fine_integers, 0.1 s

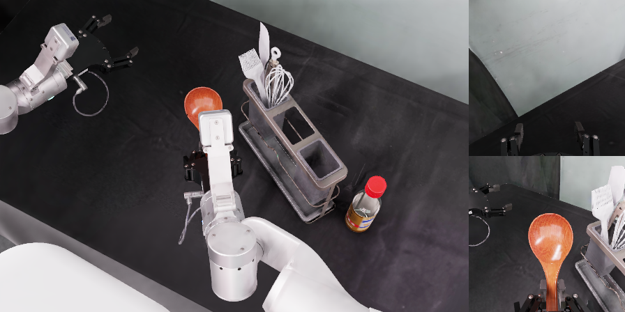R 426 117 172, 69 54 -47, 60 -80 -4, 15. L 561 387 142, 95 -28 -14, -31 -89 -33, 71. Camera 69 -120 1003, 39 21 -89, 47 -88 0
42610,11736,17237,-23154,-7414,-13616,1543,56132,38698,14232,-22327,7123,-20393,7060

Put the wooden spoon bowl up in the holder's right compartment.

44274,8169,21513,-22278,-6350,-15736,0,56143,38672,14241,-22332,7124,-20389,7060
